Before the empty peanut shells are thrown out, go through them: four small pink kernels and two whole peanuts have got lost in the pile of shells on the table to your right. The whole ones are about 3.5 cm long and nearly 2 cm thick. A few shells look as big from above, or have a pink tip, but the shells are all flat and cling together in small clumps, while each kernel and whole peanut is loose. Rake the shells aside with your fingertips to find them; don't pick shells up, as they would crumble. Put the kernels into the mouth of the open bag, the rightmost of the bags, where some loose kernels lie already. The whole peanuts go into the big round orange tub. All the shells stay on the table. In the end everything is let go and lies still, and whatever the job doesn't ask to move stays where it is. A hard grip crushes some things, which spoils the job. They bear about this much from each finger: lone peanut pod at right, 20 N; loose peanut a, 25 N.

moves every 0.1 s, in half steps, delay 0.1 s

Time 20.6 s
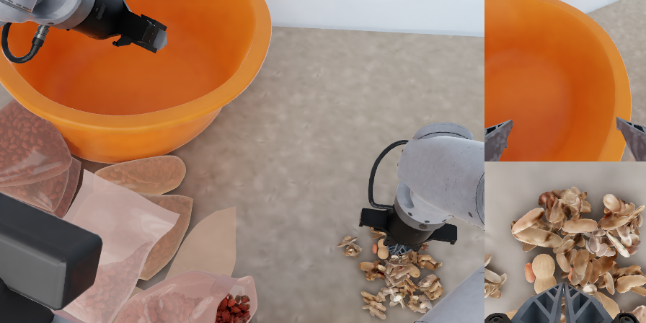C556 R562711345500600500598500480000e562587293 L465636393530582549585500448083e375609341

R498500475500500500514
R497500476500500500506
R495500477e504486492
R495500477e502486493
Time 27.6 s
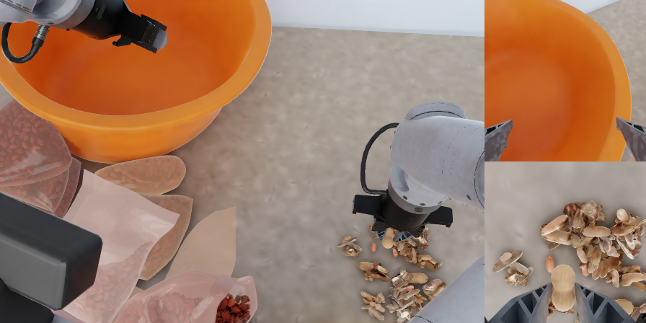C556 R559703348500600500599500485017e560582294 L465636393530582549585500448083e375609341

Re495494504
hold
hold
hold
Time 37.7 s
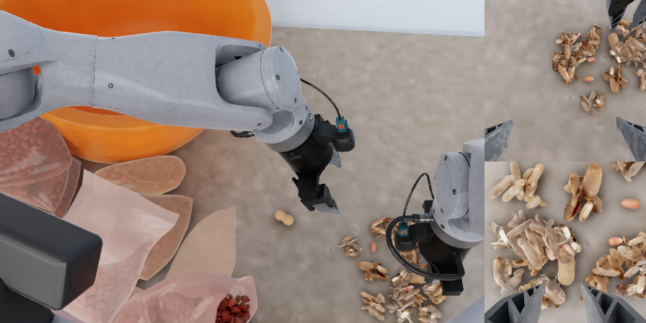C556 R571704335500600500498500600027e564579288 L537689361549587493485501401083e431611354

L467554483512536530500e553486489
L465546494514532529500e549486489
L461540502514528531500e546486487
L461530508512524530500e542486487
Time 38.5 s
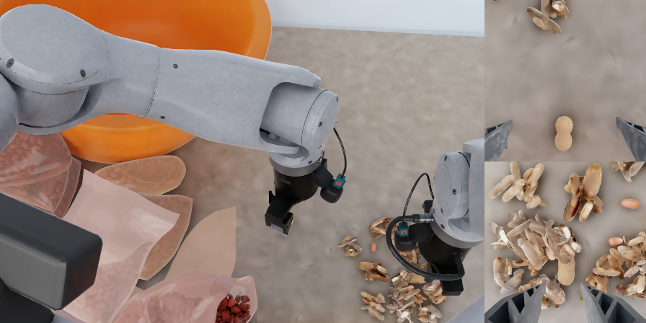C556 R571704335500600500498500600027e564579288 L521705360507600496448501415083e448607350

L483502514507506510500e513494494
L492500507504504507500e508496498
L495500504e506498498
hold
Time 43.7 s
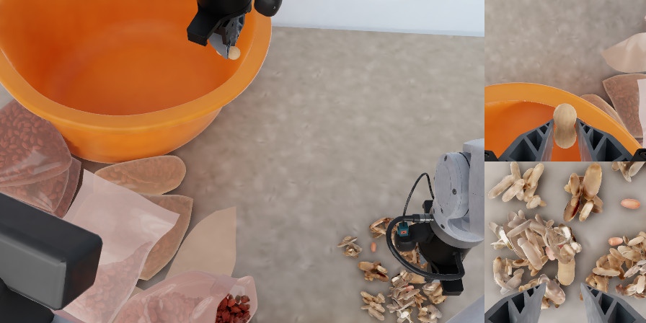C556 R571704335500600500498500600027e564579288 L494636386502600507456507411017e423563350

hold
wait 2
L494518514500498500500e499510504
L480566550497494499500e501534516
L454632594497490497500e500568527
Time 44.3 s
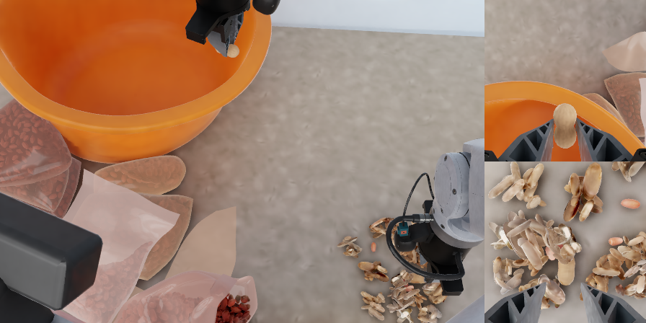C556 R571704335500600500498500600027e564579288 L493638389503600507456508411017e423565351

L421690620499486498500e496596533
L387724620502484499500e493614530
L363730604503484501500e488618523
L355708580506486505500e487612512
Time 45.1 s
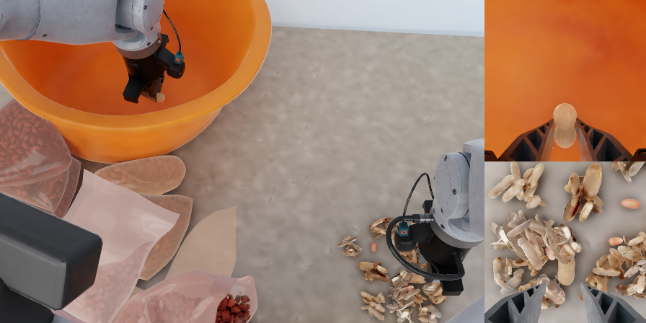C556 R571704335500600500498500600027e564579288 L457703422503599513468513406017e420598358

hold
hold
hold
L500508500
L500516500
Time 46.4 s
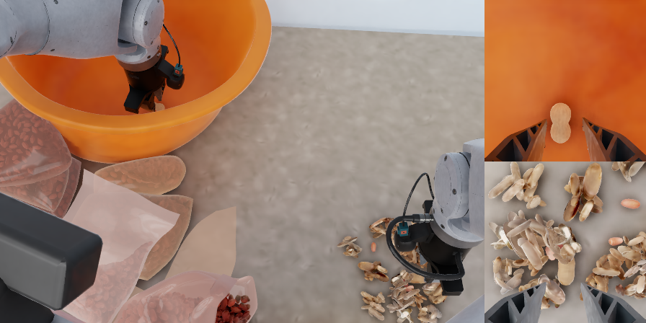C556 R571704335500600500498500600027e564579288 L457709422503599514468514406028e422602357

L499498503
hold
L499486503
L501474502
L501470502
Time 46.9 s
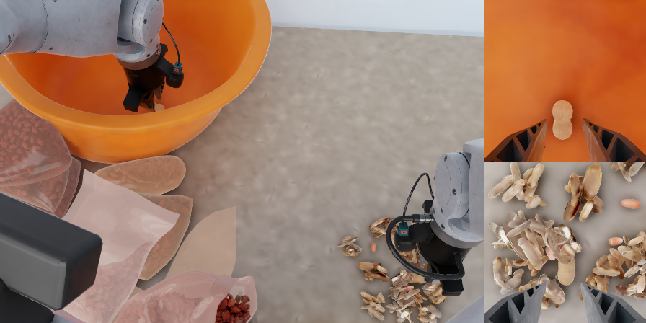C556 R571704335500600500498500600027e564579288 L457708422503599514468514406028e422601357

L501472502
L498484501
L496494501
L496500499
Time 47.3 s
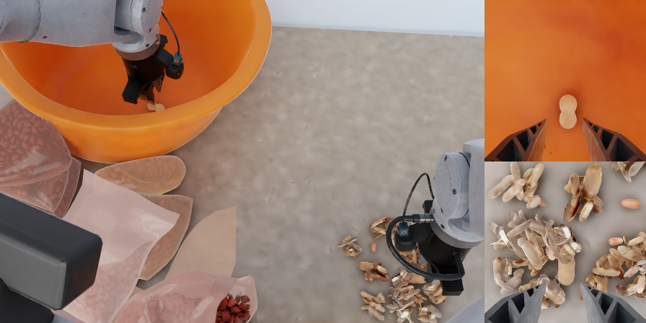C556 R571704335500600500498500600027e564579288 L457703422504599514468514406028e420598358

hold
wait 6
L514484498e503490501
L549442489499498498500e509466501
L597386475498498494500e512432498
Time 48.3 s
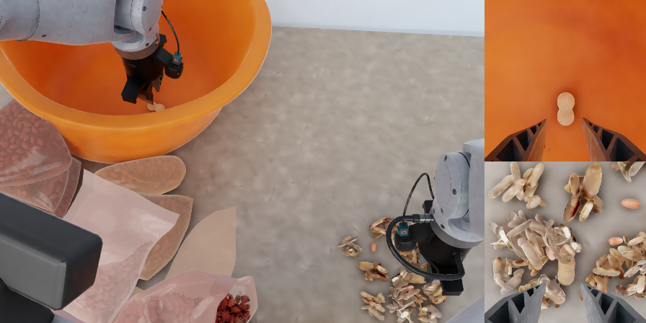C556 R571704335500600500498500600027e564579288 L458701421502599513469513406028e420595357

L632334454499502492500e517402493
L639302429499504492500e515382483
L627290403501504496500e512374471
L603298389504506499500e507380462
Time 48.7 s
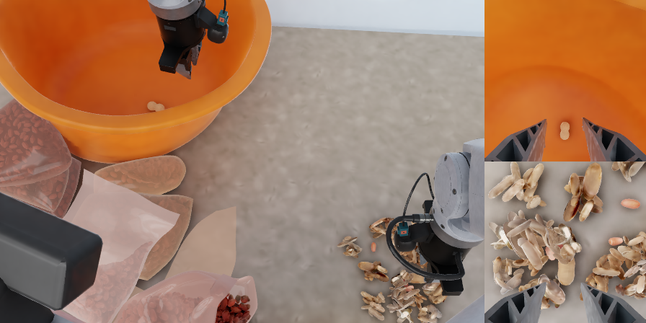C556 R571704335500600500498500600027e564579288 L480669409505599511471512405028e422577355

L574326384505508503500e501394458
L546368399505506503500e500418460
L525420433e499448471
L510468474e500478487
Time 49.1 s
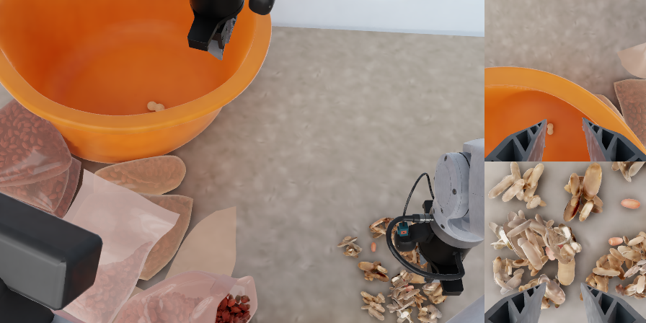C556 R571704335500600500498500600027e564579288 L492638389504599513469513406028e423559348

L505494494
L503500497
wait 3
R497508503500508500495
R493516504500516500495
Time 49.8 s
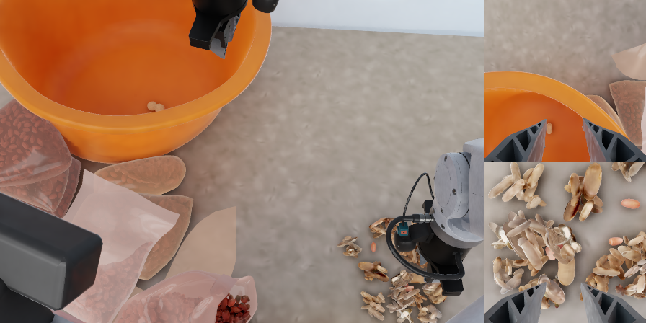C556 R571704335500600500499500600026e564579288 L493636387504599513468514406028e422556347

R493520504500512500495
R493520504500506500500
R497520503
R496520501
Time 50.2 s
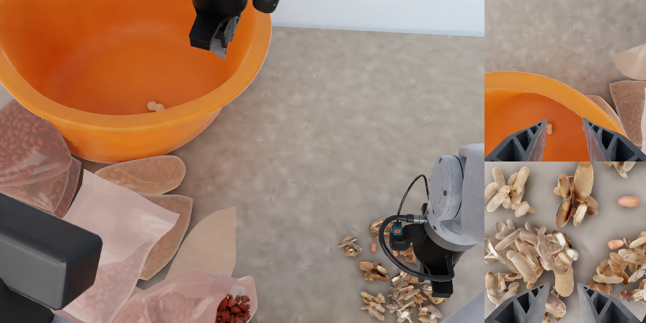C556 R570708335500600500507500600021e564582289 L493636387504599513468514406028e422556347

R488514502
R480506502
R473502502
R471502503
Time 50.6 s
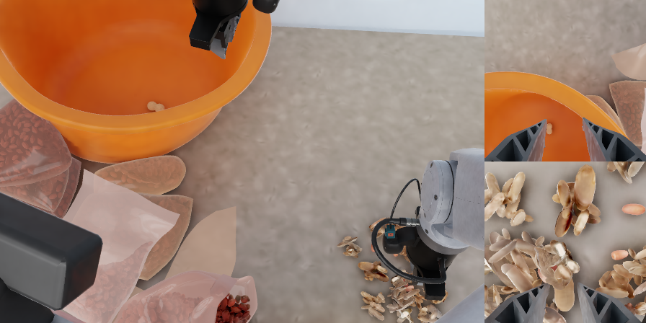C556 R568710335500600500507500600021e564583290 L493636387504599513468514406028e422556347

R473500507500500500495
R473500507500500500495
R473500508500498500495
R471500509
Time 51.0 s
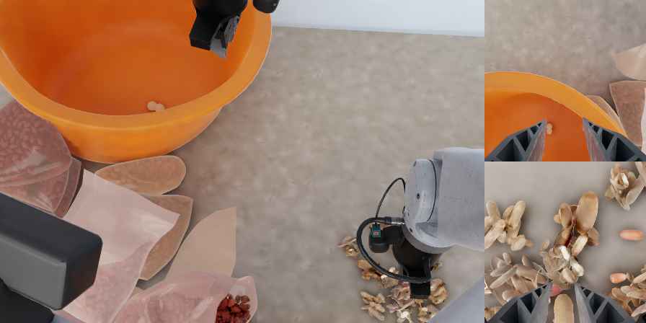C556 R563711336500600500507500600017e563583291 L493636387504599513468514406028e422556347

R480492509
R485482505
R503478503
R515480500
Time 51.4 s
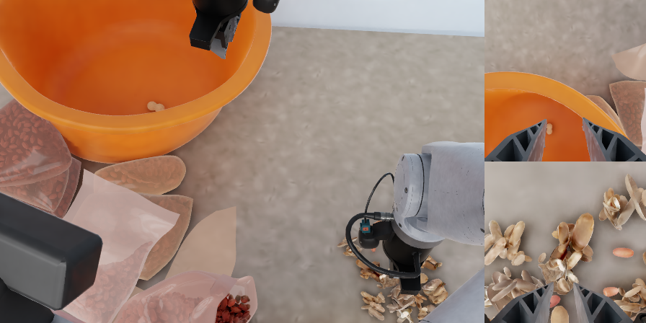C556 R560709337500600500507500600015e562582292 L493636387504599513468514406028e422556347

R522488495500500500504
R520492496
R516494497
R516496499
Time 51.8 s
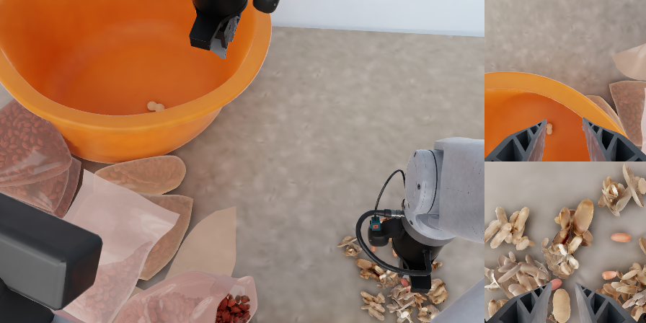C556 R563706336500600500506500600018e563580290 L493636387504599513468514406028e422556347

R514496498
R514496498
R512496498
R512496498
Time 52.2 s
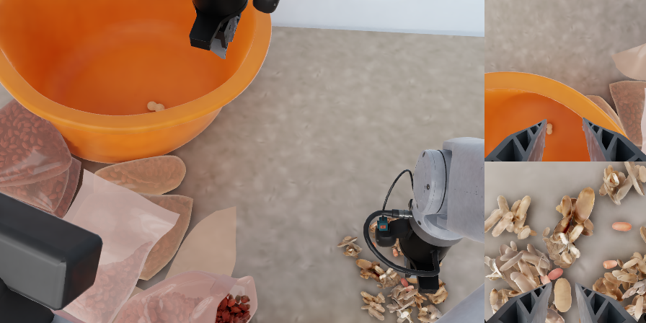C556 R565706336500600500506500600018e563580289 L493636387504599513468514406028e422556347

R512496498
R512496498
R510496499500500500506
R510496499500500500506
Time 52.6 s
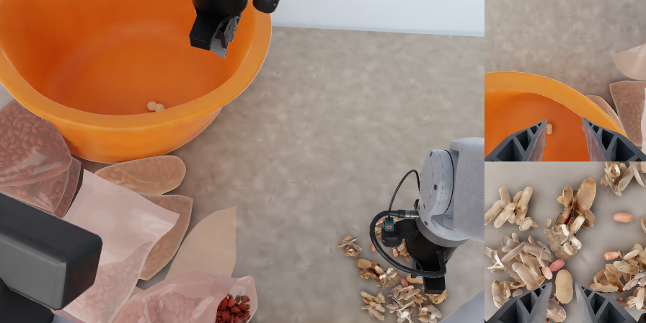C556 R567705336500600500506500600019e564579289 L493636387504599513468514406028e422556347

R512496498
R512498498
R512498498
R512496498
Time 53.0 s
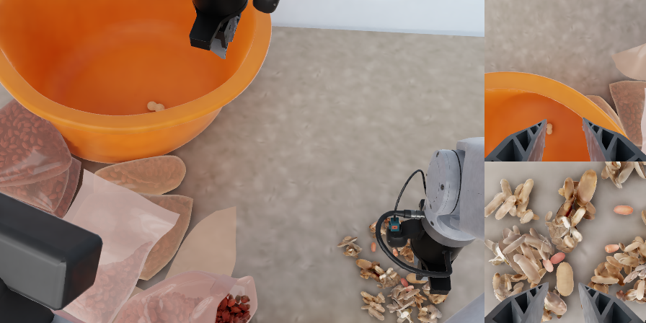C556 R569705335500600500506500600023e564579288 L493636387504599513468514406028e422556347

R510496499
R506498500
hold
hold
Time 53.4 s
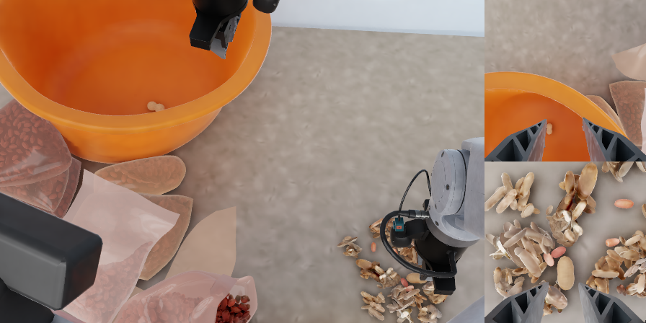C556 R570704335500600500506500600023e564579288 L493636387504599513468514406028e422556347

hold
R501510502500496500500
R501520504500490500500
R499526503500492500500
R499524503
R499520503500496500500
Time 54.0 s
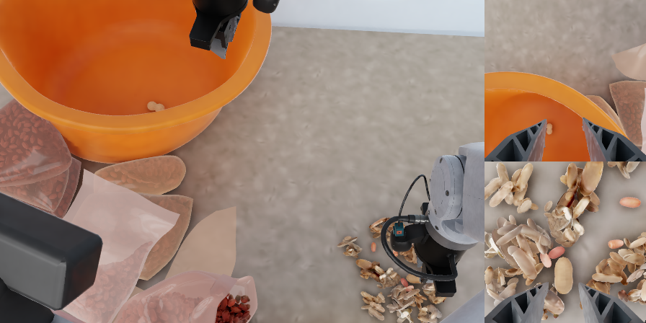C556 R571708335500600500503500600023e564582289 L493636387504599513468514406028e422556347

R501518502
R501516502
R501514502500496500500
R499512503
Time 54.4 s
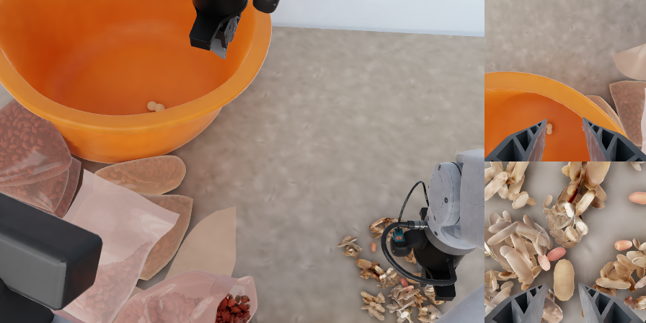C556 R572711335500600500501500600023e564584290 L493636387504599513468514406028e422556347

R497512503
R496508501500500500495
R496502501500500500495
R497500503500500500490
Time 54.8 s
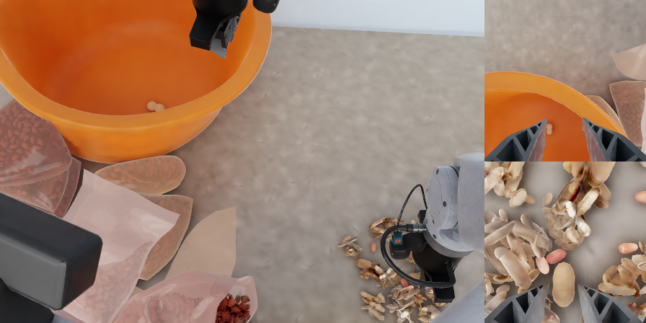C556 R572713335500600500500500600021e563586291 L493636387504599513468514406028e422556347

R497500503500500500490
R497500503500500500492
R497500503500500500492
R498500501500500500495
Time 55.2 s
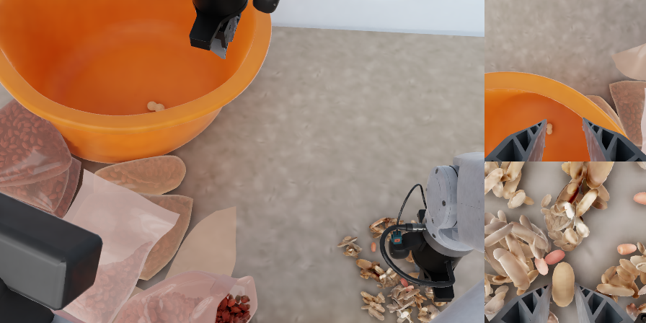C556 R571713336500600500500500600016e563586291 L493636387504599513468514406028e422556347

R500500500500500500505
hold
hold
R500488500
R500476500
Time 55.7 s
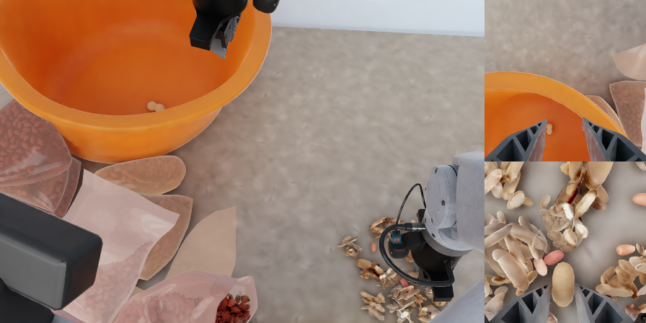C556 R571712336500600500500500600016e563585291 L493636387504599513468514406028e422556347

R500468500
R502478499
R502478499
R503474497
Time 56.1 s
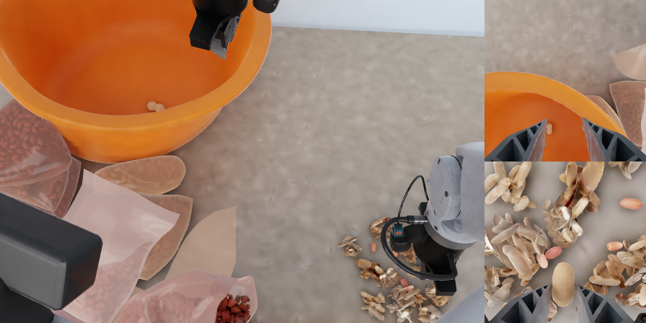C556 R571708336500600500499500600016e564582289 L493636387504599513468514406028e422556347

R504470499
R502482499
R502492499
hold
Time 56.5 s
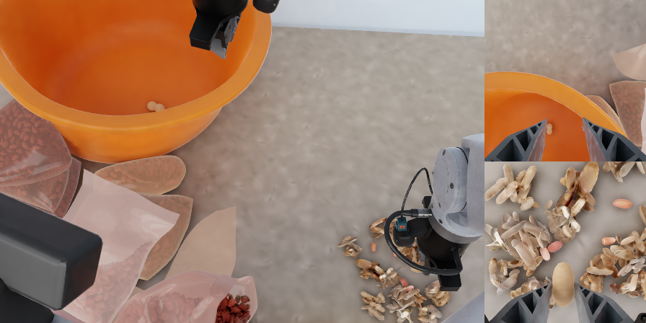C556 R571704336500600500499500600016e564579288 L493636387504599513468514406028e422556347

hold
hold
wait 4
R490502509e495504506
R462504539501498496500e486512523
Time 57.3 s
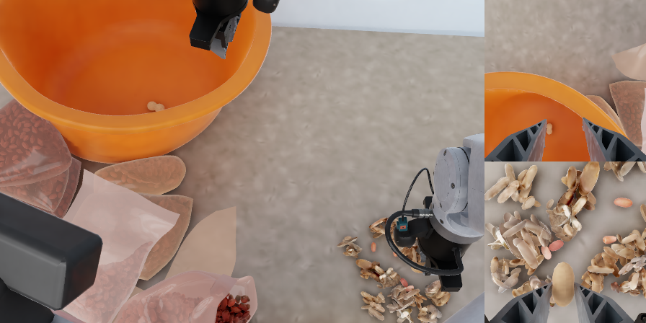C556 R571703336500600500500500600016e563579289 L493636387504599513468514406028e422556347

R422504577502496493500e470524545
R373506601503496495500e454536561
R339510600e443544566
R313510585501500504500e438550564
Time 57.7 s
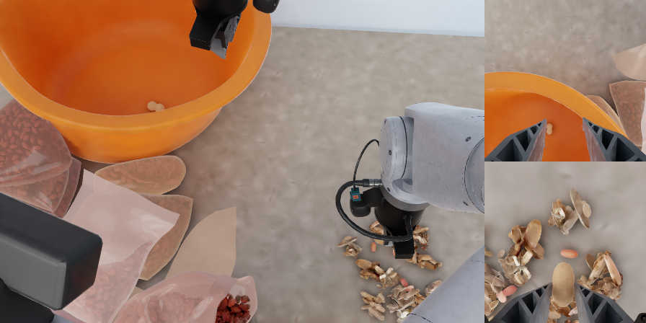C556 R554704351505600501500499600016e558584296 L493636387504599513468514406028e422556347

R312506562501502508500e440548555
R338502539499504509500e448540542
R391502520498502507500e464528526
R450502508e483514512
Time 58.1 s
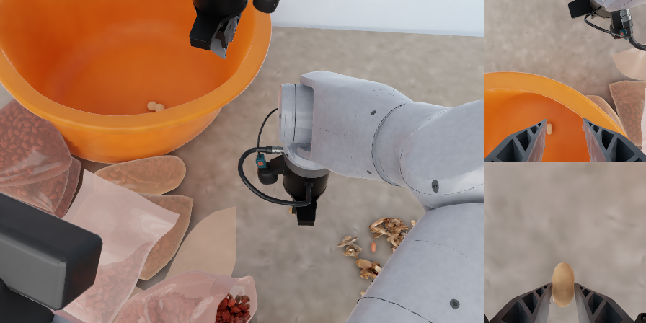C556 R522704362501600500503499600016e548592306 L493636387504599513468514406028e422556347

R488502502
hold
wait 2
R499510503
R499520503
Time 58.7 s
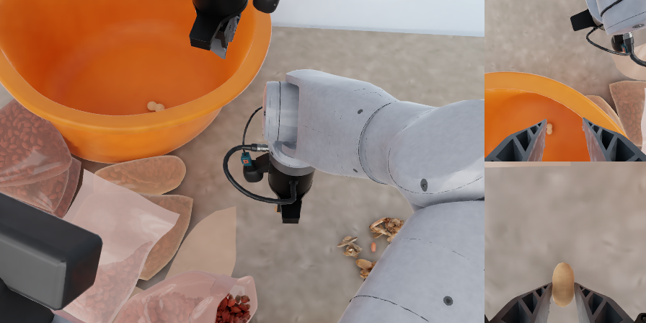C556 R519705362500600500503500600016e546593307 L493636387504599513468514406028e422556347

R498526501
R499526498
R499524498
R499522498
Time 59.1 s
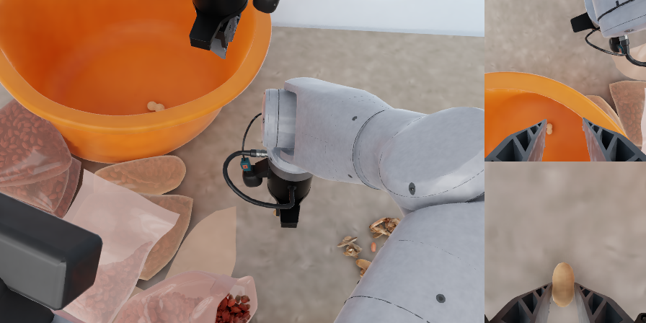C556 R518709362500600500503500600016e545596308 L493636387504599513468514406028e422556347

R500518500
R502514499
R500506500500500500514
R500502500500500500511
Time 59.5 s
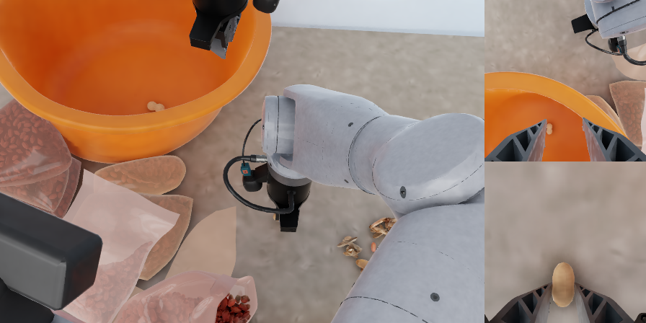C556 R518712362500600500503500600018e544599308 L493636387504599513468514406028e422556347

R500500500500500500507
hold
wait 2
R500490500
R500478500
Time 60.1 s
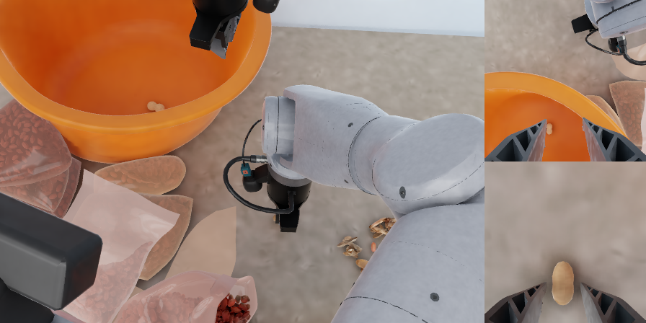C556 R518712362500600500503500600026e544598308 L493636387504599513468514406028e422556347

R502470499
R503468501
R503468501
R501472502
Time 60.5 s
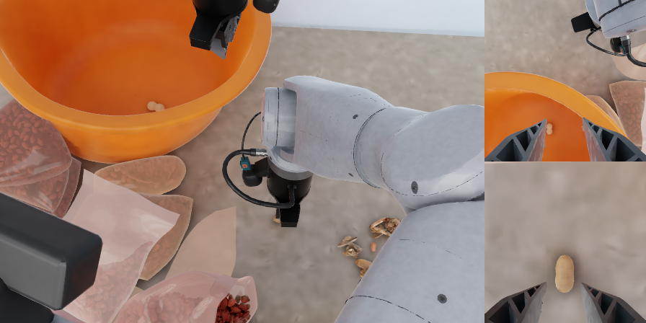C556 R518707362500600500503500600026e545595307 L493636387504599513468514406028e422556347

R501484502
R500494500
R502498499
hold
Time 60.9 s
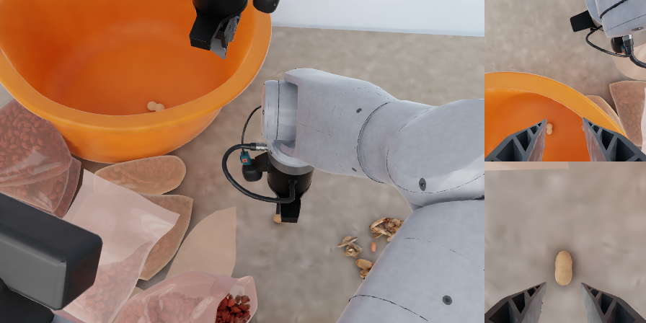C556 R518704362500600500503500600026e547593307 L493636387504599513468514406028e422556347

hold
R515498500502498499500e509498495
R551498494504490501500e531498478
R597498482504480501500e559496456
R637500461504476501500e579496433
R656500438504472501500e590496413
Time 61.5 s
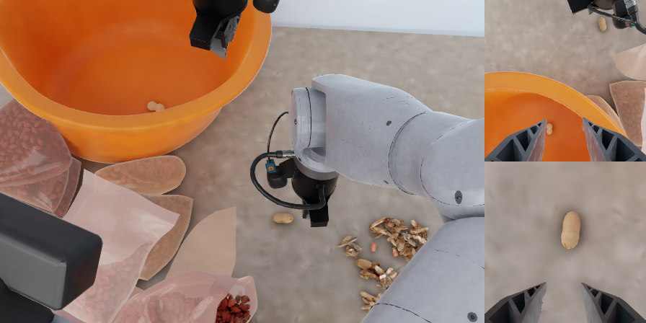C556 R531704360500600503491497600026e554592301 L493636387504599513468514406028e422556347

R661500413500470500500e589498396
R649502396496472499500e577500392
R624502395494476500500e560502399
R594502407494482500500e544502415
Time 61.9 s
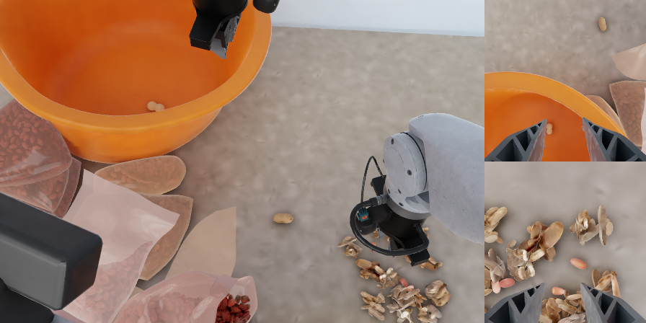C556 R560704344500600502467498594026e569592283 L493636387504599513468514406028e422556347

R558500438496490499500e526500443
R523500472e510500474
R504500492
hold
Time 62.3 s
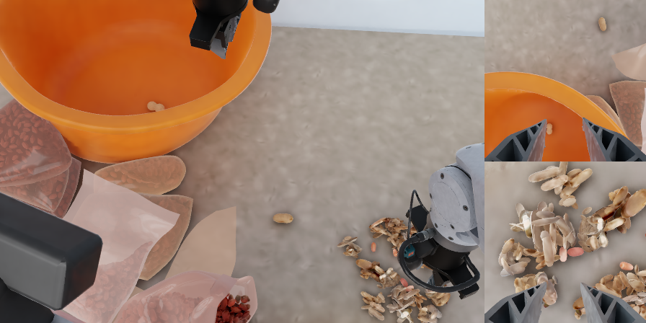C556 R571704333500600500461500592026e574592273 L493636387504599513468514406028e423556347

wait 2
L504510499e511504501
L517538495496496501500e527514506
L532578488490494501500e548530512
L545614482488490502500e566548515
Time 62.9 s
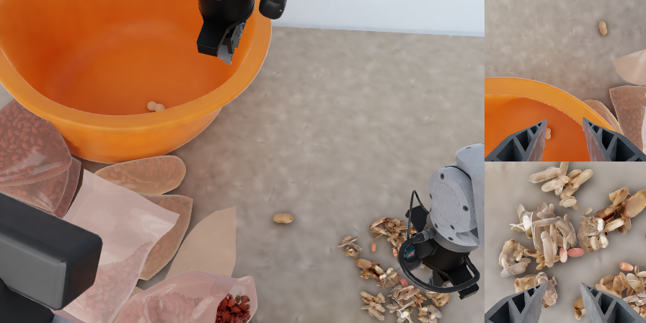C556 R571704333500600500461500592026e574592273 L496640386504599512470512405028e426558347

L550640474488488502500e578562513
L552658460488486502500e585574509
L549666451489484504500e587584502
L546666441491482505500e586590494
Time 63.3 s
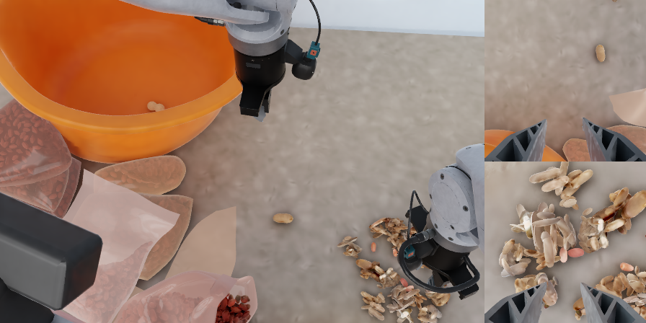C556 R571704333500600500461500592026e574592273 L508668380505600504480505402028e441570349

L540656435494484506500e579590485
L531638433496486508500e569582478
L522614438497488505500e555570476
L515584449499490504500e540552479
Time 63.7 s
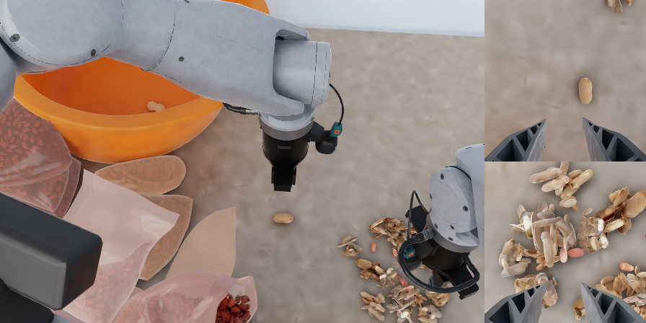C556 R571704333500600500461500592026e574592273 L516696368502600500492500400028e455586347

L507550470e523534486
L503522489e510514493
L499506498
hold
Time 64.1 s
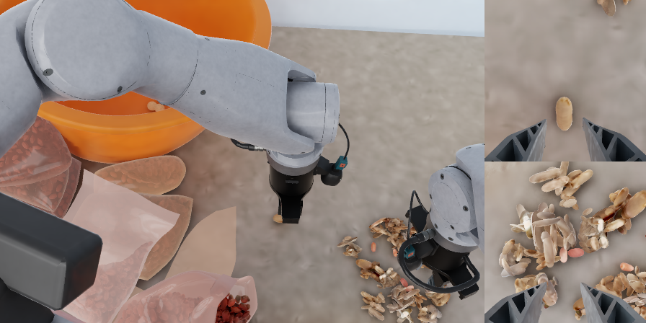C556 R571704333500600500461500592026e574592273 L518705362500600500495500400028e460592344

hold
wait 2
L496510501
L492518502
L491524499
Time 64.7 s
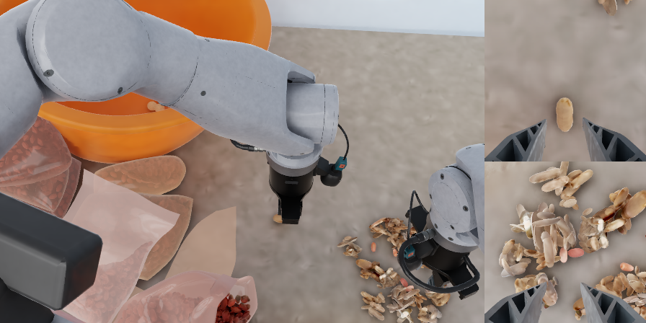C556 R571704333500600500461500592026e574592273 L517706362500600500495500400028e460593344

L494526500
L496526501
L498524501
L499518498e512508492
